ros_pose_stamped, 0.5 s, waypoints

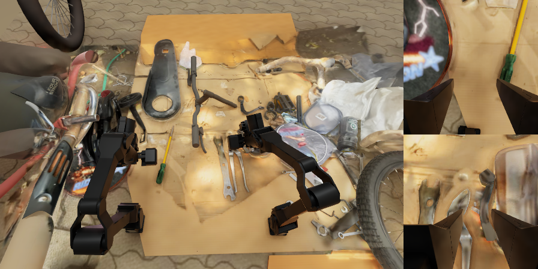R 359 -166 63, 51 16 -84, 21 -98 -5, 35. L 206 285 128, 20 3 -98, 8 -100 -2, 54. Camera -140 36 896, 53 -1 -85, 1 -100 2
right_pose: {position: {x: 0.3586, y: -0.1663, z: 0.0635}, orientation: {x: -0.956, y: -0.094, z: -0.273, w: 0.055}}
right_gripper: {position: 0.0355}
left_pose: {position: {x: 0.2056, y: 0.2853, z: 0.1281}, orientation: {x: -0.994, y: -0.041, z: -0.101, w: 0.012}}
left_gripper: {position: 0.0543}

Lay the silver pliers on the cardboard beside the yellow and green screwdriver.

right_pose: {position: {x: 0.2914, y: -0.1573, z: 0.0597}, orientation: {x: -0.963, y: -0.064, z: -0.259, w: 0.030}}
right_gripper: {position: 0.0361}
left_pose: {position: {x: 0.1937, y: 0.3104, z: 0.1459}, orientation: {x: -0.989, y: -0.069, z: -0.129, w: 0.010}}
left_gripper: {position: 0.0542}
